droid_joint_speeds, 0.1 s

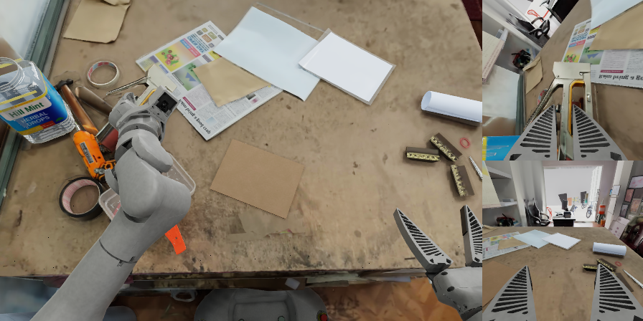R joints -127 4 8 -164 4 -17 5, 346 -259 183, 94 -1 -34, 0 -100 1, 119. L joints 31 37 29 -118 23 79 -24, 664 332 108, 76 23 -61, -34 -66 -67, 28. Camera 218 128 762, 40 -5 -92, -6 -100 3

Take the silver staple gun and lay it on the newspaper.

[0.24, -0.24, 0.04, 0.14, -0.18, 0.00, 0.10, 0.01, 0.23, 0.17, -0.07, -0.27, -0.03, -0.30, -0.07, 1.00]
